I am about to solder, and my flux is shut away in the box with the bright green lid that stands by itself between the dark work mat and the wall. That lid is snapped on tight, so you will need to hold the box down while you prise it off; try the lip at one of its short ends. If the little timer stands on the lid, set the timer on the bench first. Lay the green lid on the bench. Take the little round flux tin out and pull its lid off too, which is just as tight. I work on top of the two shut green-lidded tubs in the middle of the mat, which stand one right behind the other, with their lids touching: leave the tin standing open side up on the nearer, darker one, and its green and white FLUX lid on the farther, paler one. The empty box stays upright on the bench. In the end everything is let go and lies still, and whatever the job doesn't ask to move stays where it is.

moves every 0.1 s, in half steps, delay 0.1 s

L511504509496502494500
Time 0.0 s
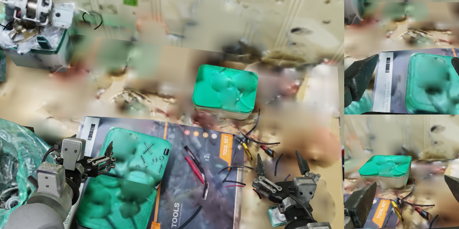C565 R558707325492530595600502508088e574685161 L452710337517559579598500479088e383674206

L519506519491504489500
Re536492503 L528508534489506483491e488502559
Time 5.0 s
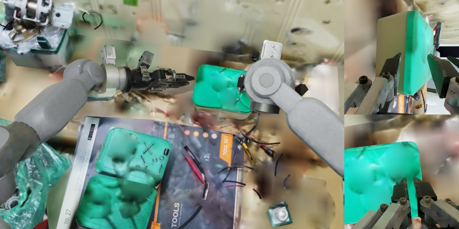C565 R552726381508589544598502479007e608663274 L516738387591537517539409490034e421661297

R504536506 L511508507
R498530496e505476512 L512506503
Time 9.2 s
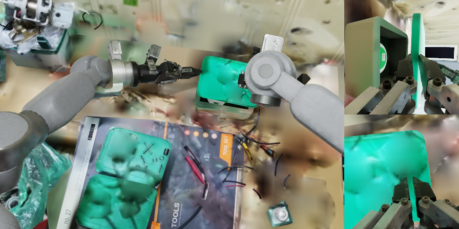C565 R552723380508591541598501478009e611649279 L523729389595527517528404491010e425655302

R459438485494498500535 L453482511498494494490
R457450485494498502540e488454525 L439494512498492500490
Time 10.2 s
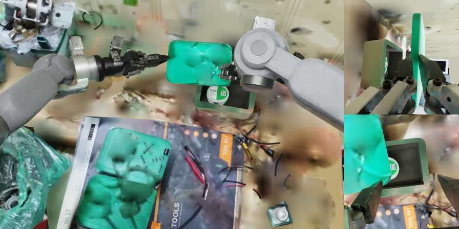C565 R543709376506594534598501479074e610633286 L500720395593523528525403495010e411648299

Re498464506 L439504510499490508490
Re498460506 L439504510499490508490
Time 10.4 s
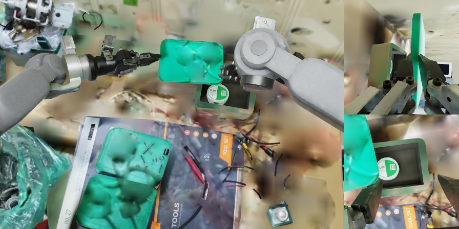C565 R543709376506594534598502479074e610632286 L493721396591526532528404497010e407646297

R504496504 L441506510499492508490
L441506510499492510490
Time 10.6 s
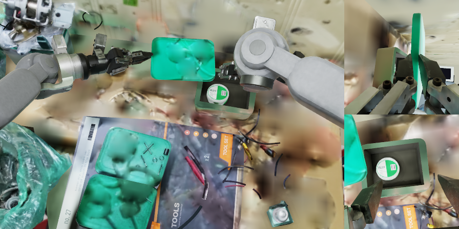C565 R543709376506594534598501479074e610629287 L488720398590528535530405498010e404644296

L441508510499490510490
L460508505500494506490
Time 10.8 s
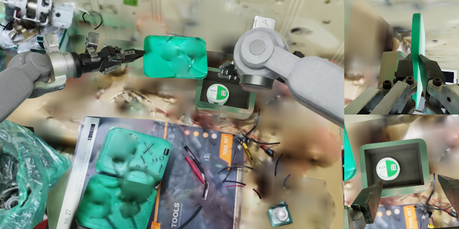C565 R543709376506594534598501479074e610629287 L482720399588530537533406499010e401643295

Re498476504 L466510502498494506490
Re498476504 L464512503499494508490
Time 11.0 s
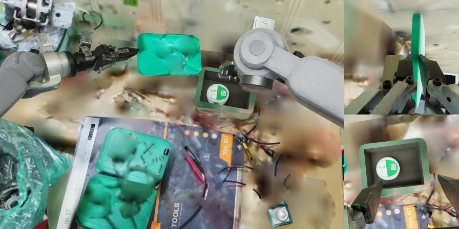C565 R543709376506594534598502479074e609628287 L479720400586531539534406499010e400642293

R504498502 L460508505499494508490
L470508502498496506490
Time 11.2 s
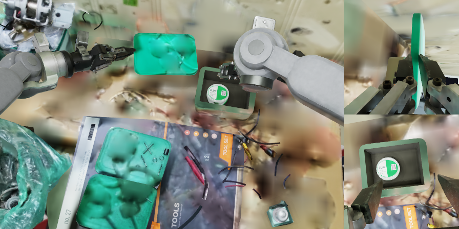C565 R543709376506594534598501479074e609626287 L476720400585533541536407500010e398641293

L476508502
L476510500498496504490
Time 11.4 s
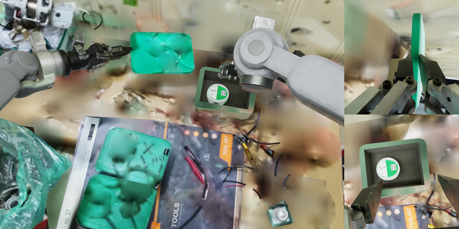C565 R543709376506594534598501479074e609626287 L474719401584534542537407501010e397640292

L474512502498496506490
L476510500498496506490
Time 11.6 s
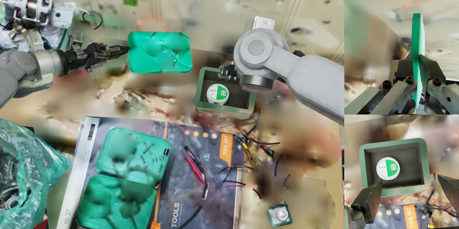C565 R543709376506594534598501479074e609626287 L472720402583535543538408501010e397640292

Re498486502 L476510500
Re498486502 L478510500
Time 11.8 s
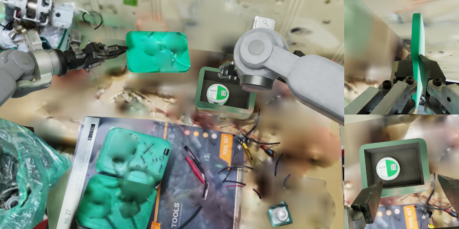C565 R543709376506594534598501479074e609625287 L471720402582536544539408502010e396639292

L486510497
L488512497
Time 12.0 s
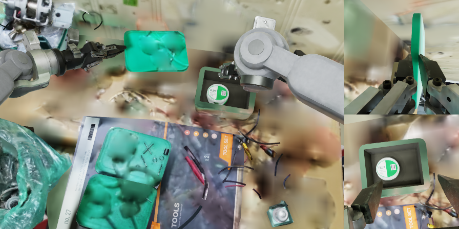C565 R543709376506594534598501479074e609624287 L470719402582536544539408502010e396639291

L490512495
L490512495
L490512497
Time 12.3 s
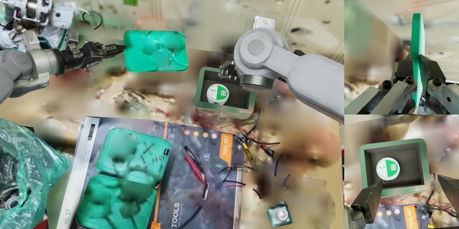C565 R543709376506594534598501479074e609624287 L470720402582536544539408502010e396639291

L492508497
L496506498
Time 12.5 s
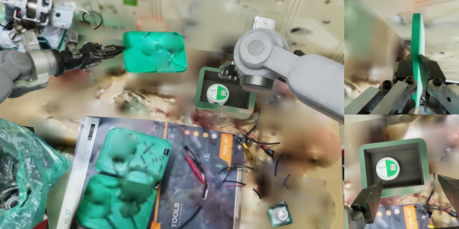C565 R543709376506594534598501479074e609624287 L469720402582537544540408502010e396639291

L498504498
hold
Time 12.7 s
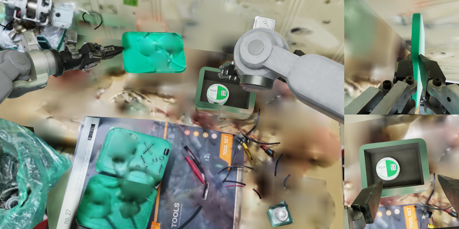C565 R543709376506594534598501479074e609624287 L468720402582537544540408502010e396639291

hold
L502518498500500502490
L502534500500500504490
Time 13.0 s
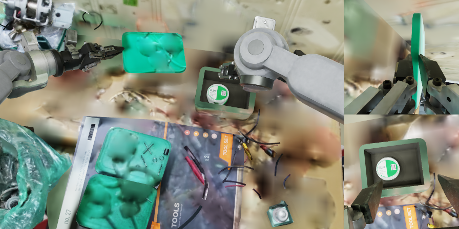C565 R543709376506594534598501479074e609624287 L468721402582537544540409502010e396639291

L502548500498500506490
L500552502499498508490
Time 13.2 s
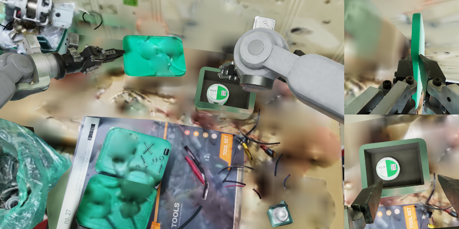C565 R543709376506594534598501479074e609624287 L469725402581539544542409503010e397641292

L498554502501498508490
L500556500501500508490
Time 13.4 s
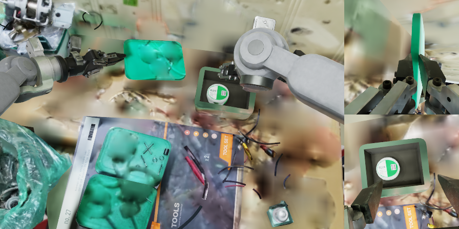C565 R543709376506594534598501479074e609624287 L468730402580541544544410503010e399643293

L500558502498500506490
L498556504498500506490
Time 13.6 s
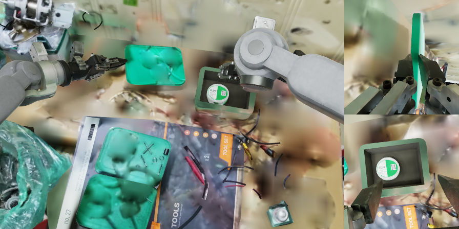C565 R543709376506594534598501479074e609624287 L469736401579543544547412503010e401645294

L496554502499500510490
L494552502499498512490
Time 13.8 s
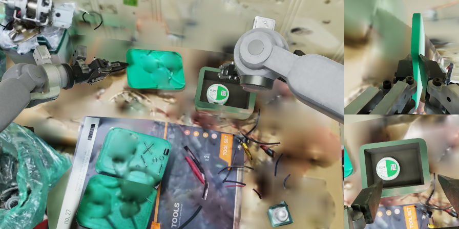C565 R543709376506594534598501479074e609624287 L469741401578545543549413504010e404648295

L496544504501498510505
L496548496499500510500
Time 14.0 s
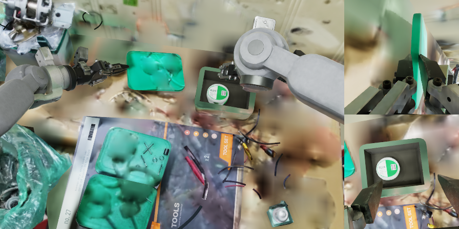C565 R543709376506594534598501479074e609624287 L468745402576547544551414503011e406649295

R496508504500494500500 L496546494499500508514
R491516509500488500500 L498538498498500506500
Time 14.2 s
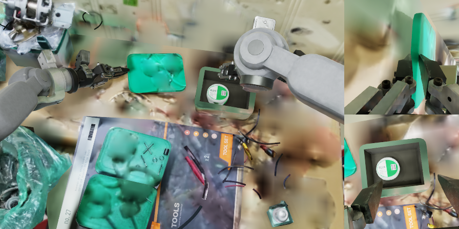C565 R543709376506594534598502480074e609624288 L468749402575550544554416504012e408651296

R489532513500482498500 L498520500500500502510
R487544517500476498500 L498504502
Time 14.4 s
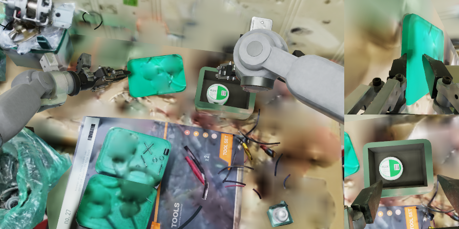C565 R541711377504594535599502485074e609624288 L468753401574551544555417504022e409653296

R485550517498474498500
R487550517498476498500
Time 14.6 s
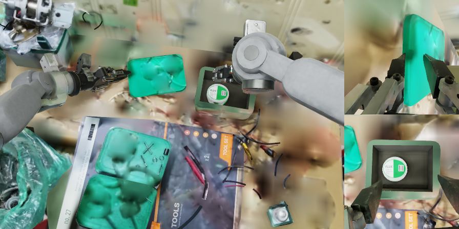C565 R538715379501593536600501495074e608626289 L468753402574551544555417504023e410653296

R485548519498476500500e483496513 L492492501
R487550517498474500500e479490516 L484484499
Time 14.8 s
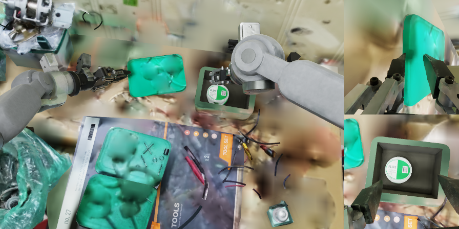C565 R535720380497594535600502505074e606627290 L468753402574551544555417504023e410653296

R493546521500476496500 L484460497500498500500
R493546521500478496500 L492442497500496500500
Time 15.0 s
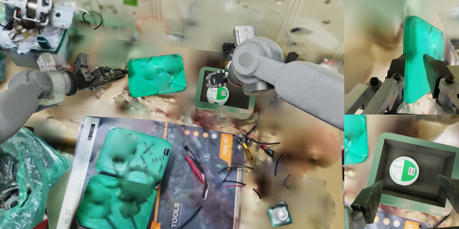C565 R533724381493594534599502514074e604626291 L465751401573552544556417505023e407651295

R491546515500482498500 L506424496502494498500
R497546510500486500500e475486516 L516418493502496496500
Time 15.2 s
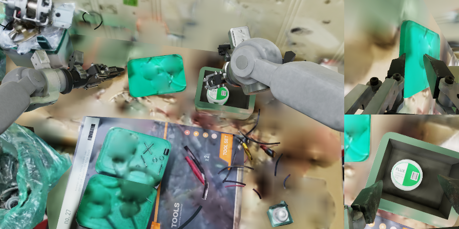C565 R531727383491594534598501521074e602627292 L463748401572553545556418506023e403648294

R498536506498490500500e473474518 L515432491500498496500
R509524509500492496500 L512442495502496496500
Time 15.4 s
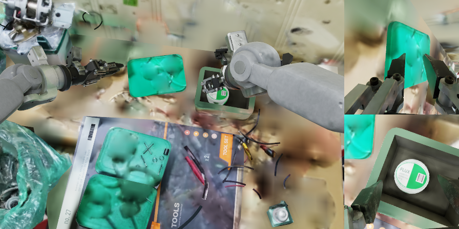C565 R529733383488594533596503527074e600626294 L464739400571552547556417507023e397642291

R507516512502494496500 L510450497
R503518508500496498500e481482511 L510456495
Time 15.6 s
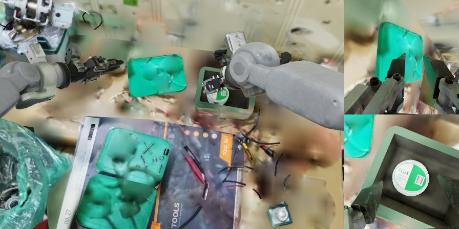C565 R530735384488594533595501530074e598624295 L464735399571552548555417508023e394639290

R500516504500496500500e477476514 L508460499502498498500e479496481
R507508508 L504468502e481502481
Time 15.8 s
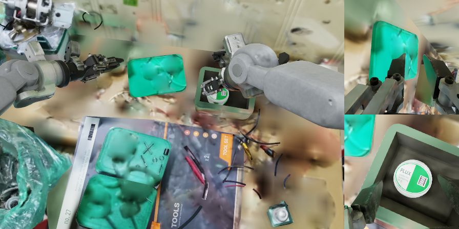C565 R529736384487594532595502532074e596623296 L465731399571551548555417508023e392637288

R508504505 L504480500
R504502504 L506484498
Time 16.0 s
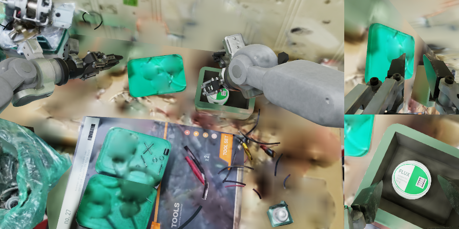C565 R529737384487594533595501532074e595622297 L465728399571551549554416508023e390637287

R504502504e483472509 L502484498500498498500
R504502504e477466510 L502478502
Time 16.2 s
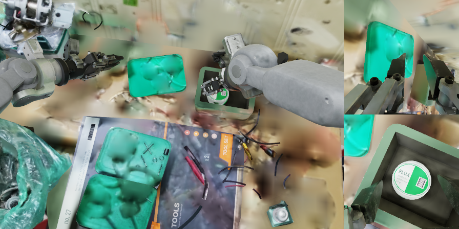C565 R529737384487594533595502532074e594621297 L465728398571551549554416508023e390637286

R510498505 L502476504
R508498503 L502478504
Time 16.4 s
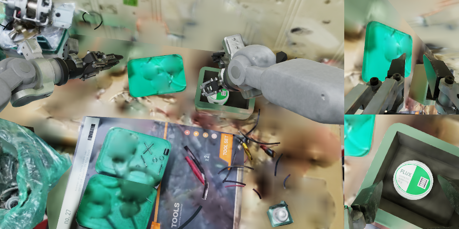C565 R529738384487594533595502533074e592618298 L465727398571551549554416509023e389636286

R504500502 L502484504
Re488484505 L502490502e493504492
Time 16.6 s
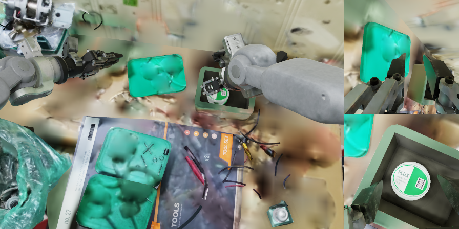C565 R529737385488594533595501532074e592618298 L465725398571551549554416508023e389636285

Re488484505 L502492502e495506492
L502494500
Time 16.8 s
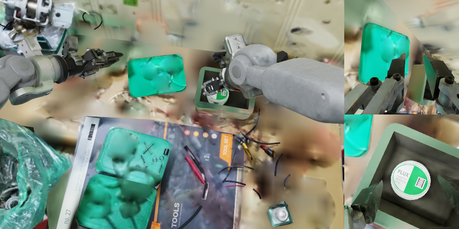C565 R530738385488594533595501532074e592617298 L465724399571550550554416508023e388636285

hold
hold
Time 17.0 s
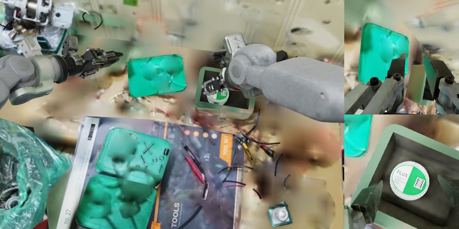C565 R530737385488594533595501532074e591617298 L465724399571550550554416508023e388637285

hold
hold
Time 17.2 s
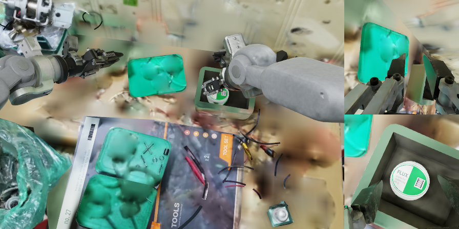C565 R530737385488594533595501532074e591616298 L465724398571550550554416508023e388637285

hold
hold
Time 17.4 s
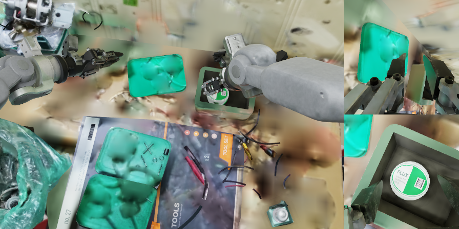C565 R530737385488594533595501532074e591616298 L465724398571550550554416508023e388637285

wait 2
R500512500
R500526498
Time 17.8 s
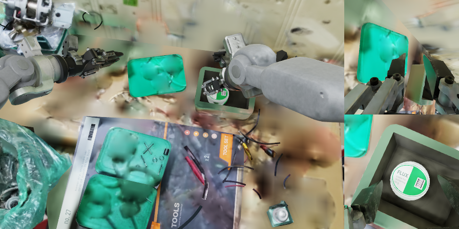C565 R529738385488594533595501532074e591616298 L465724399571550550553416508023e388637285

R502536496
R502538496e480512507
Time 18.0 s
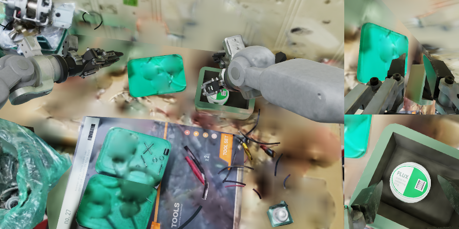C565 R529739385488593533595501532074e590617299 L465724399571550550553416508023e388637285

R502532498500498498492e480506507
R504528498500498498492
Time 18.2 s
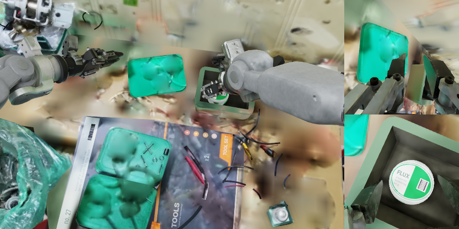C565 R529743385487594533595501532073e589619299 L465724399571550550553416508023e388637285

R504518498500500500494
R502510498
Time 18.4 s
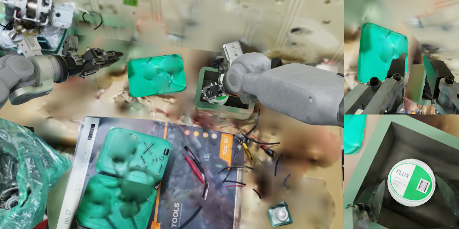C565 R529745385487594533594501533067e587620300 L465724399571550550553416508023e388637285

R502502498498500500460
R502502498498500500460
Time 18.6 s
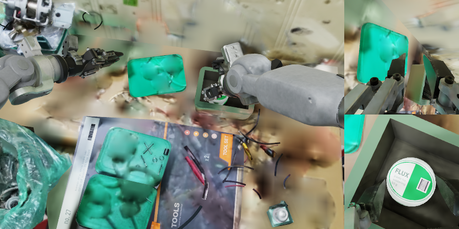C565 R530746385487594533595501533064e587620300 L465724399571550550553416508023e388637285

R500502498500500500460
R500502498500500498460
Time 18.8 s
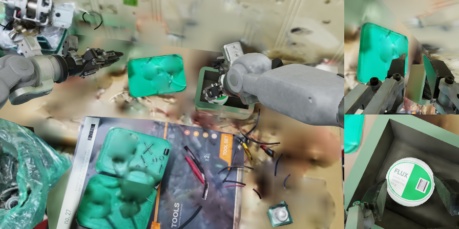C565 R530746385487594533595501533062e587620300 L465724399571550550553416508023e388637285

R500502498500500498460
hold
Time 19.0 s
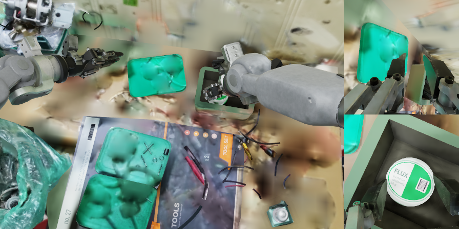C565 R530746385488594533595501533062e587620300 L465724399571550550553416508023e388637285

hold
hold
